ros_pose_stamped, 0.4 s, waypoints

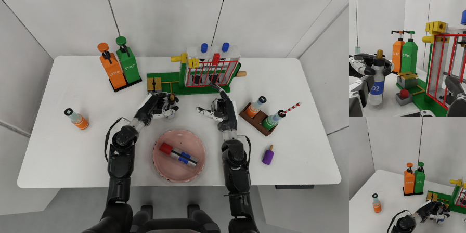R 485 -134 130, 46 88 13, 88 -47 6, 99, tips 0 87 186, 2 211 176, 0 118 110, -25 125 117, -49 124 113. L 468 -29 104, -1 -100 -2, 100 -1 -1, 16, tips 3 134 186, 4 166 183, 10 119 114, 34 124 118, 58 125 113. Camera 151 2 717, 40 -3 -92, -2 -100 3
right_pose: {position: {x: 0.4852, y: -0.1337, z: 0.1304}, orientation: {x: -0.555, y: -0.360, z: -0.655, w: 0.366}}
right_gripper: {position: 0.0990}
right_thumb: {thumb_x: 0.0003, thumb_y: 0.0875, thumb_z: 0.1856}
right_index: {index_x: 0.0021, index_y: 0.2109, index_z: 0.1758}
right_middle: {middle_x: 0.0003, middle_y: 0.1175, middle_z: 0.1101}
right_ring: {ring_x: -0.0248, ring_y: 0.1248, ring_z: 0.1168}
right_little: {little_x: -0.0488, little_y: 0.1238, little_z: 0.1134}
left_pose: {position: {x: 0.4675, y: -0.0292, z: 0.1036}, orientation: {x: 0.504, y: 0.506, z: -0.500, w: 0.490}}
left_gripper: {position: 0.0160}
left_thumb: {thumb_x: 0.0030, thumb_y: 0.1338, thumb_z: 0.1857}
left_index: {index_x: 0.0036, index_y: 0.1664, index_z: 0.1831}
left_middle: {middle_x: 0.0097, middle_y: 0.1193, middle_z: 0.1136}
left_ring: {ring_x: 0.0345, ring_y: 0.1241, ring_z: 0.1179}
left_little: {little_x: 0.0583, little_y: 0.1253, little_z: 0.1127}

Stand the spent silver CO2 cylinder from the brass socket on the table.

left_pose: {position: {x: 0.4672, y: -0.0291, z: 0.0992}, orientation: {x: 0.504, y: 0.504, z: -0.501, w: 0.491}}
left_gripper: {position: 0.0000}
left_thumb: {thumb_x: 0.0031, thumb_y: 0.1335, thumb_z: 0.1859}
